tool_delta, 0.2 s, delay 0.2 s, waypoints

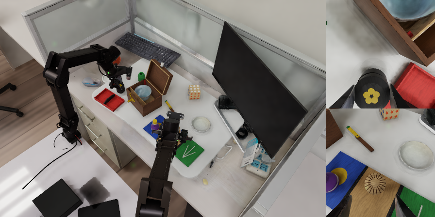R 54 967 615, 19 64 74, 97 1 -25, 55. L -227 1006 925, 31 95 -2, -4 -1 -100, 45. Camera 1063, 0 79 61, 100 0 0

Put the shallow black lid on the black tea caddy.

R500500500500500500499 L497499506499507501489
